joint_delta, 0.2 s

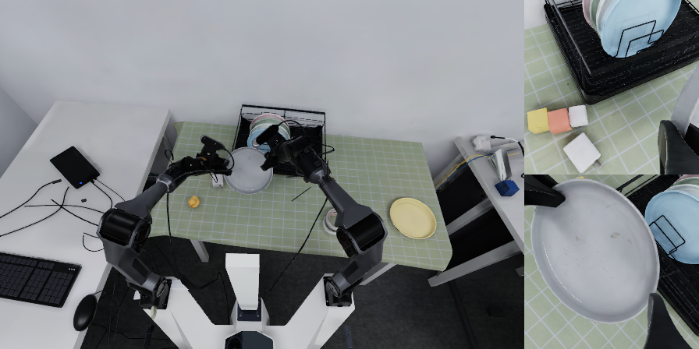R joints 32 93 -89 -4 54 -13, 381 -83 316, 52 27 -81, 66 -73 19, 33. L joints -19 94 -65 -41 22 42, 408 84 231, 57 -47 -67, -58 -81 8, 5. Camera -191 -24 1073, 54 -3 -84, -1 -100 2

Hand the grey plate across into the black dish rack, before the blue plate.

R492517530508442484499 L500500500500500500495
